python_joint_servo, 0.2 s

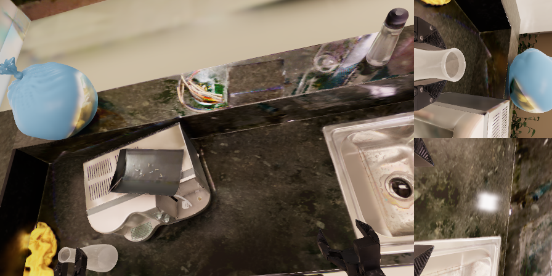R joints 59 -11 -4 -142 -6 22 2, 263 -237 121, 80 10 -59, 14 -99 3, 103. L joints 69 29 40 -113 55 -12 -3, 247 598 210, 90 28 -34, 30 -95 0, 44. Camera 148 -28 1048, 45 16 -88, -8 -97 -22
right.servo_j([1.030, -0.196, -0.068, -2.474, -0.108, 0.392, 0.042])
right.gripper.move(0.103)
left.servo_j([1.206, 0.506, 0.690, -1.978, 0.959, -0.218, -0.061])
left.gripper.move(0.044)

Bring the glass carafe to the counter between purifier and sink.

left.servo_j([1.221, 0.503, 0.707, -1.997, 0.970, -0.207, -0.058])
left.gripper.move(0.000)
